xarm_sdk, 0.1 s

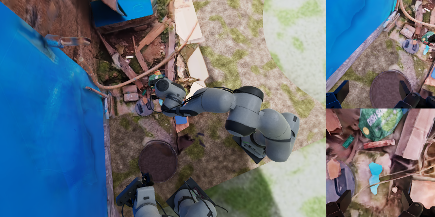R 610 -44 94, 2 0 -100, -45 -89 -1, 88. L 343 363 502, 47 -2 -88, 2 -100 3, 88. Camera 415 130 1429, 10 -9 -99, -67 -74 0
right.set_servo_cartesian([609.9, -43.5, 93.9, -179.7, -1.1, -26.7])
right.set_gripper_position(850)
left.set_servo_cartesian([343.2, 362.6, 501.6, 178.1, -28.0, 2.0])
left.set_gripper_position(850)

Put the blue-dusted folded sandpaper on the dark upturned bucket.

right.set_servo_cartesian([617.4, -36.9, 91.2, -180.2, 0.1, -24.2])
